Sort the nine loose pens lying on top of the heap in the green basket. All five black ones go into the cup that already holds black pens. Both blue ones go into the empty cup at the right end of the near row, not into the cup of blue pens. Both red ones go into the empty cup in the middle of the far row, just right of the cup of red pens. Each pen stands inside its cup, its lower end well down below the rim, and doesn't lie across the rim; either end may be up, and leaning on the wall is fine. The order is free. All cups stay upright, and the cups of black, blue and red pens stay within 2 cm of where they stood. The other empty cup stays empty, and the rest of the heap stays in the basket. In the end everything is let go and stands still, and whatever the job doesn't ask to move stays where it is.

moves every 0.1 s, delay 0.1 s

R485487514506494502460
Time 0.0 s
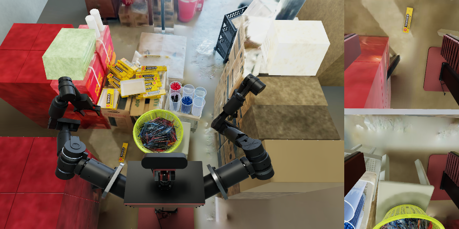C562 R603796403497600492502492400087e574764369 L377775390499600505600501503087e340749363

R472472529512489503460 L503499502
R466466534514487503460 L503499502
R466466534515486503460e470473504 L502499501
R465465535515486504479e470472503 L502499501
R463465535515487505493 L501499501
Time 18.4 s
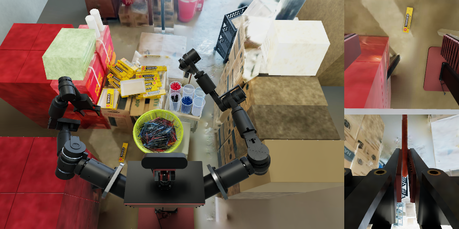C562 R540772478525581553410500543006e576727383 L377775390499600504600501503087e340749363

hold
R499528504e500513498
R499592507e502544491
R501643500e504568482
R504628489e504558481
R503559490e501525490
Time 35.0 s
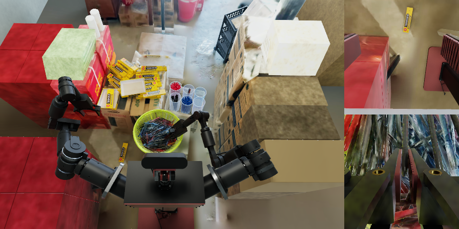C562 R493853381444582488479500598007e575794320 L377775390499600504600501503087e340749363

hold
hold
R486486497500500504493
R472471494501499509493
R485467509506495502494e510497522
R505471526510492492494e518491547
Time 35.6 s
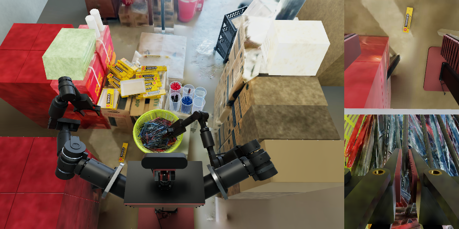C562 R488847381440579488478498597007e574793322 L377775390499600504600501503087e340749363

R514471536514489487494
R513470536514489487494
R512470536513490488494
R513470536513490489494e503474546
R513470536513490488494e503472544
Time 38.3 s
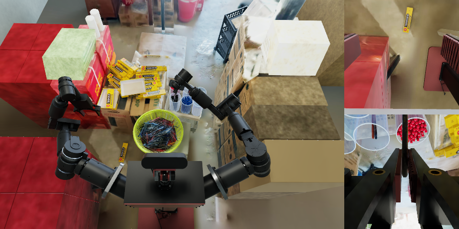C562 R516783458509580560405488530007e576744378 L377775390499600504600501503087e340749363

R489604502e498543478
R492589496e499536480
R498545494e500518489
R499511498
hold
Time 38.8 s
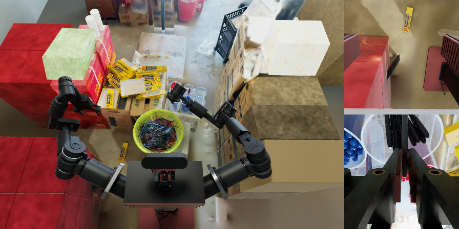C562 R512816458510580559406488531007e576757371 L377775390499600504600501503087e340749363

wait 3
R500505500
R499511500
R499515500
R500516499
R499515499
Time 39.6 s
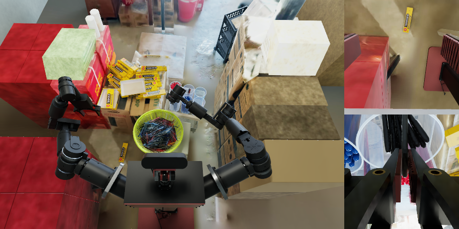C562 R512820458509580560406488531007e575758371 L377775390499600504600501503087e340749363

R499510499
R500504499500499500514
R500501500500499500508
R500500500500500500507
hold
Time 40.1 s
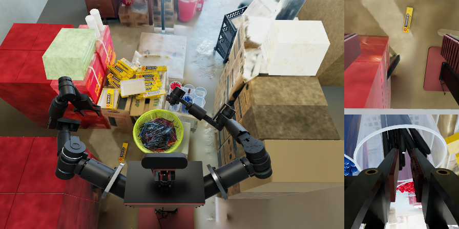C562 R511823458509580560406488530014e575759370 L377775390499600504600501503087e340749363

hold
hold
R500478500
R500455500
R491453483495504505500
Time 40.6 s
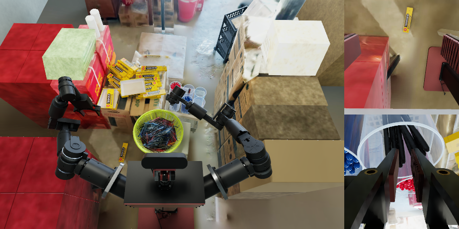C562 R511818457509580559405488530015e575758370 L377775390499600504600501503087e340749363

R484464463489507509500
R480468455487508511500
R479469455487508511500
R487482474493504506500
R495494493
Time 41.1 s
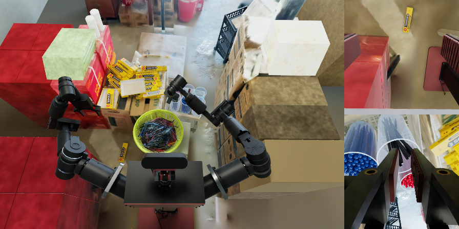C562 R504801440503590543412481544015e570752373 L377775390499600504600501503087e340749363

hold
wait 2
R496511492496501503500e501506497
R487540472486503510500e503521490
R477571446473508519500e506539479
R469584427463514526500e509551468
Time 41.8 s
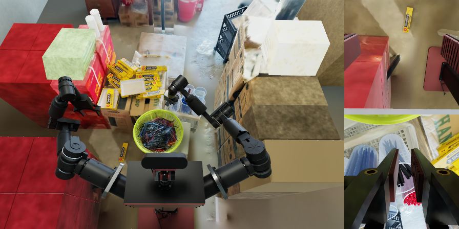C562 R499810431494595530416479551015e570757369 L377775390499600504600501503087e340749363

R466582418458520530500e512556459
R470566425458525530500e514554454
R478548442462528527500e514547453
R488532463470525521500e512536459
R496519481482516512500e508521474
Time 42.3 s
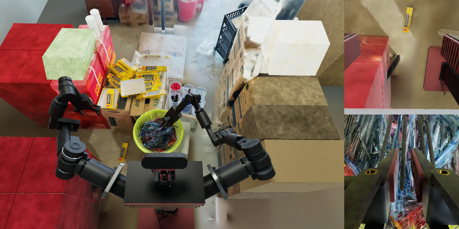C562 R485843397447582479455493589015e575781351 L377775390499600504600501503087e340749363

R500508493493507504500e504508489
R499501498
hold
hold
hold
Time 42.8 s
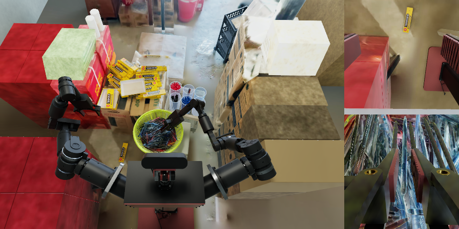C562 R484846394439575476464500593015e577785345 L377775390499600504600501503087e340749363

R503505501500500499500e499500500
R509514503501500496500e498500499
R511516503501500494500e498500499
R506508501501500497500e499500500
R501502500
hold
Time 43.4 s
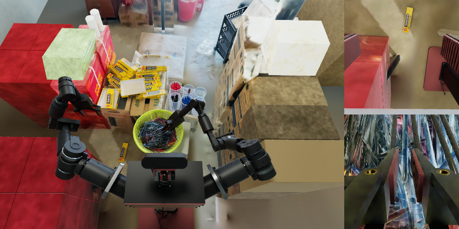C562 R487850395443579478464501593015e576785344 L377775390499600504600501503087e340749363

hold
hold
R502504501500500498500e499500500
R506510502501500496500e497499499
R507511502501500496500e497500498
R504506501e498500499
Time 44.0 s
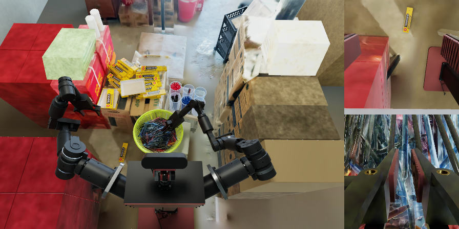C562 R488853395445581478464501593015e576785344 L377775390499600504600501503087e340749363

hold
hold
hold
hold
R500501500500500500494
R500501500500500500494
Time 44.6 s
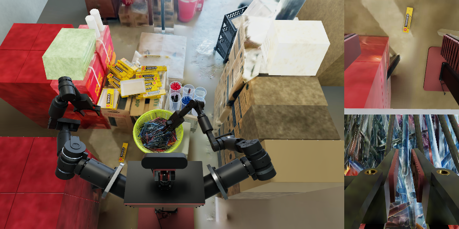C562 R489853395446581478464501593013e575785344 L377775390499600504600501503087e340749363

hold
hold
hold
hold
R489486496500499504494
R477471491499498508494
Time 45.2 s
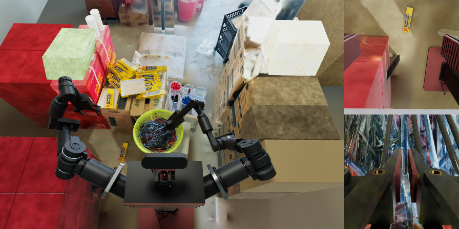C562 R488853395445581479464501593007e575785345 L377775390499600504600501503087e340749363

R498466504502499499494
R525467520506500488494e510488524
R536466529509499484494e512482532
R537467529509498484494
R536466529508498484494
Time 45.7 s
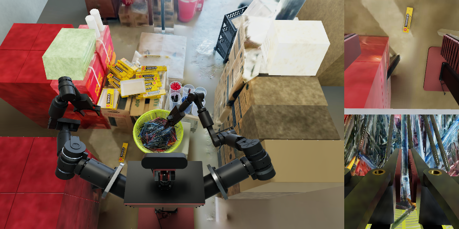C562 R495837400456588483463500593007e576780352 L377775390499600504600501503087e340749363

R537466528508499483494
R537466529508499483494
R536466529508499484494
R536466528508499484494
R536466527508499484494
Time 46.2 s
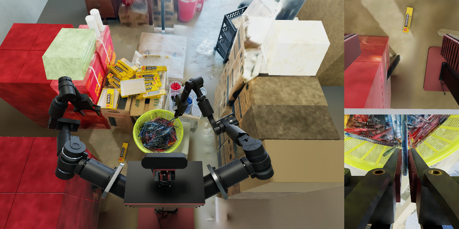C562 R514821414485599495461499592007e576766366 L377775390499600504600501503087e340749363

R537466528507499483494
R537466528507500483494
R537465528508500484494
R537465527508499484494
R537466527507499483494
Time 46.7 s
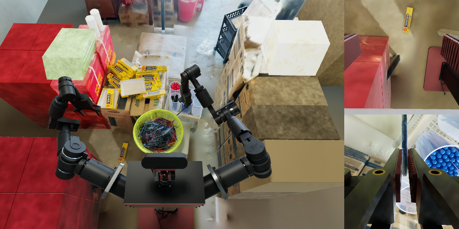C562 R534804427515599507460499592007e575750376 L377775390499600504600501503087e340749363

R536467527507500484494
R536465527508500484494
R536465527508499483494
R537466526507499483494
R536466526507500484494
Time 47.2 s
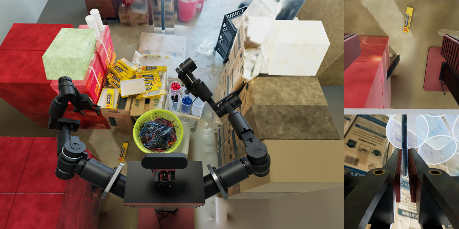C562 R553788441543588520458500591007e574737380 L377775390499600504600501503087e340749363

R521480516505500491494
R506493505502500497494
hold
hold
hold
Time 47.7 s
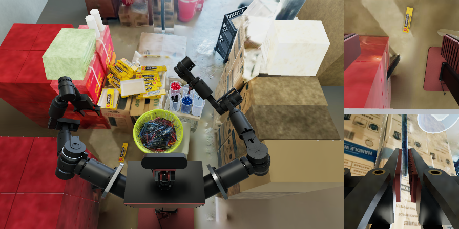C562 R561781446554581524458501591007e574734381 L377775390499600504600501503087e340749363

hold
R499523503e500511497
R499574505e501536489
R501615499e502555481
R502602491e502547481
R502550492e501523490
R500512497
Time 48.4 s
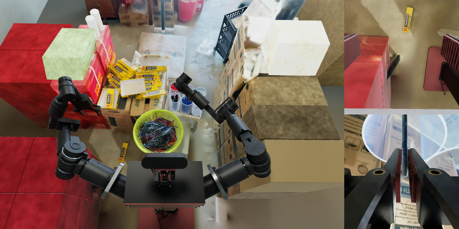C562 R561817446554581524459501591007e575749376 L377775390499600504600501503087e340749363

hold
hold
hold
R500506501
R500512501
R500514500
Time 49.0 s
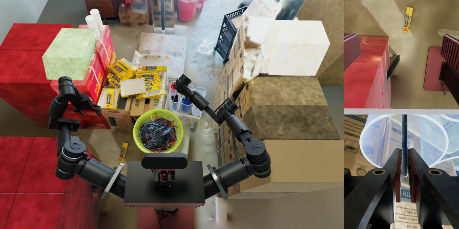C562 R561820447554581524458500591007e575750375 L377775390499600504600501503087e340749363

R500515499
R500515499
R500510499
R500504499500500500514
R500501500500500500512
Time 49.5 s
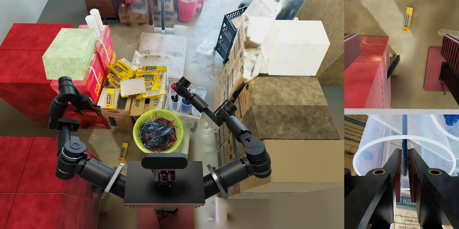C562 R561826446554581524459500591007e574752374 L377775390499600504600501503087e340749363

R500501500500500500510
hold
hold
hold
hold
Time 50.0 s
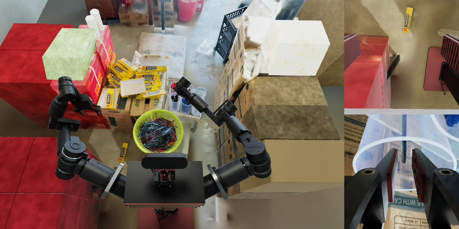C562 R561826447554581524459500591017e574752374 L377775390499600504600501503087e340749363

R500477500
R501455500
R483455489497500508500
R467465475495500516500
R461469470494500519500
R462469469494500518500
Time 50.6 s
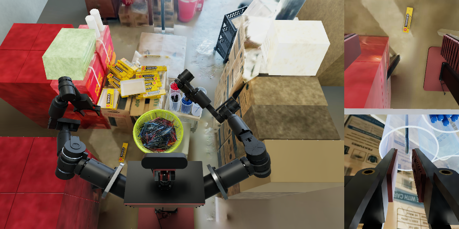C562 R552809439541589520458499591017e576748377 L377775390499600504600501503087e340749363

R462470470494500518500
R460470469493500518500
R476482482496500511500
R493494495499500503500
hold
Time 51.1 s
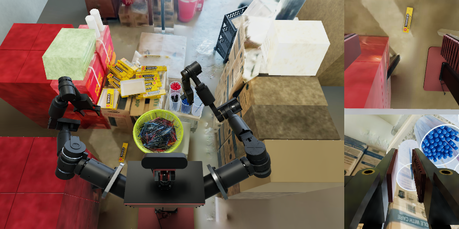C562 R537796427518598511459497591017e577748377 L377775390499600504600501503087e340749363

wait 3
R495507498499499502500e500504498
R482525490496496506500e499517492
R466548479493494511500e499533483
R453565466490493517500e499546473
R444573454488493521500e501555463
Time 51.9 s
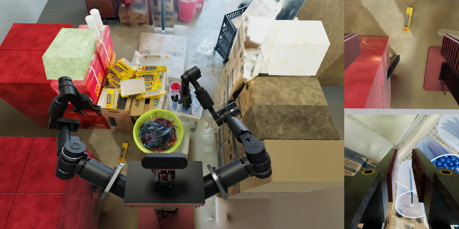C562 R527810422506600505454498589017e576757372 L377775390499600504600501503087e340749363

R441571448488496524500e502556455
R441566445488500526500e503555447
R448555448488504525500e503549444
R456543455490507523500e503540445
R467532465492509519500e503532450
